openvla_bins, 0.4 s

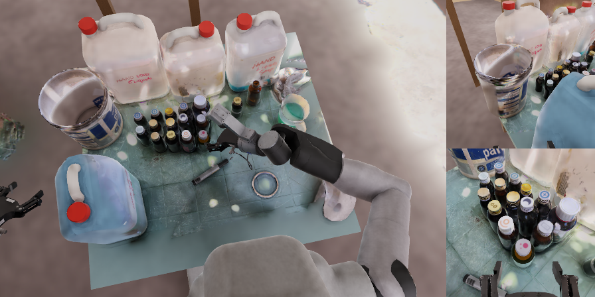R -25 -41 993, -60 -14 79, 57 -77 29, 70. L -509 110 804, 26 -55 79, 95 30 -11, 70. Camera 1087, 0 -32 -95

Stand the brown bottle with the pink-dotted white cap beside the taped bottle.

127 129 129 129 130 125 252 128 128 128 128 128 128 255
